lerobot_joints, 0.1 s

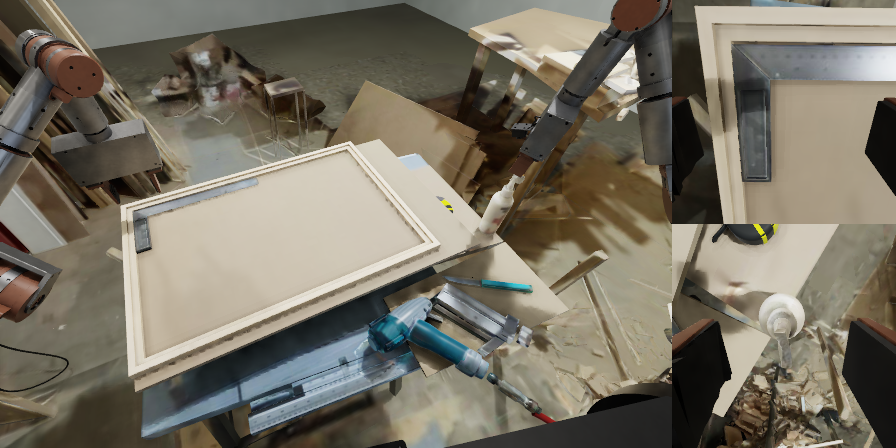R joints -45 39 91 -97 62 132 -20, 613 -494 215, 10 9 -99, 68 -73 0, 50. L joints -147 -80 123 -80 -33 120 -61, 719 310 174, 11 4 -99, 27 -96 -1, 71. Torso joints 542. Base. Head -11 49. Camera 154 -13 632, 65 -12 -75, -18 -98 0
{"right_j1.pos": -45.0, "right_j2.pos": 38.9, "right_j3.pos": 91.4, "right_j4.pos": -96.6, "right_j5.pos": 62.1, "right_j6.pos": 132.5, "right_j7.pos": -19.7, "right_grip.pos": 69, "left_j1.pos": -146.5, "left_j2.pos": -80.1, "left_j3.pos": 122.6, "left_j4.pos": -80.4, "left_j5.pos": -33.4, "left_j6.pos": 119.5, "left_j7.pos": -61.1, "left_grip.pos": 99, "t1.pos": 542.0, "forward.pos": 0.0, "left.pos": 0.0, "turn_left.pos": 0.0, "pan.pos": -10.7, "tilt.pos": 48.7}

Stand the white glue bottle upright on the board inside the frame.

{"right_j1.pos": -46.0, "right_j2.pos": 37.4, "right_j3.pos": 89.3, "right_j4.pos": -97.1, "right_j5.pos": 64.2, "right_j6.pos": 129.9, "right_j7.pos": -18.2, "right_grip.pos": 70, "left_j1.pos": -146.5, "left_j2.pos": -80.1, "left_j3.pos": 122.6, "left_j4.pos": -80.4, "left_j5.pos": -33.4, "left_j6.pos": 119.5, "left_j7.pos": -61.1, "left_grip.pos": 100, "t1.pos": 542.0, "forward.pos": 0.0, "left.pos": 0.0, "turn_left.pos": 0.0, "pan.pos": -10.6, "tilt.pos": 48.6}
